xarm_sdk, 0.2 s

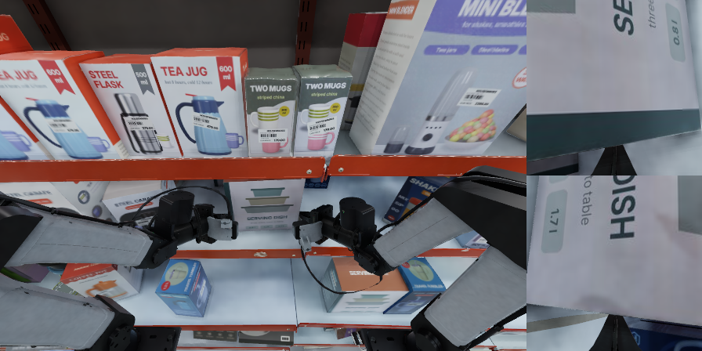R 315 -105 396, 71 60 -37, 40 9 91, 0. L 305 137 401, 70 -51 -49, -58 -1 -82, 0. Camera -76 12 883, 77 1 -64, 1 -100 -1
right.set_servo_cartesian([315.0, -104.8, 395.7, 111.8, -10.1, 125.9])
right.set_gripper_position(0)
left.set_servo_cartesian([305.4, 136.6, 401.1, -121.0, -17.6, -115.7])
left.set_gripper_position(0)

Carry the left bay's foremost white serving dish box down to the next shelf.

right.set_servo_cartesian([251.3, -79.5, 410.2, 109.9, -13.8, 138.4])
left.set_servo_cartesian([253.9, 108.9, 411.8, -118.7, -22.1, -125.6])
